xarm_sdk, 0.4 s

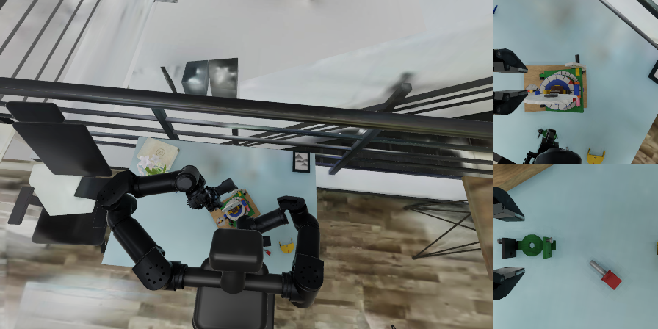R 137 -32 58, 0 0 -100, -99 -17 0, 60. L 302 106 359, 16 -22 -96, -84 -55 -2, 23. Camera 72 -22 1427, 37 1 -93, 8 -100 2
right.set_servo_cartesian([137.2, -32.2, 57.6, 180.0, 0.2, -80.4])
right.set_gripper_position(479)
left.set_servo_cartesian([301.7, 106.1, 359.1, -179.0, -15.5, -56.9])
left.set_gripper_position(181)

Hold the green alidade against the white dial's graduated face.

right.set_servo_cartesian([135.4, -32.1, 54.6, 180.1, 0.0, -79.8])
right.set_gripper_position(484)
left.set_servo_cartesian([301.8, 106.4, 359.0, -179.0, -15.5, -56.9])
left.set_gripper_position(191)
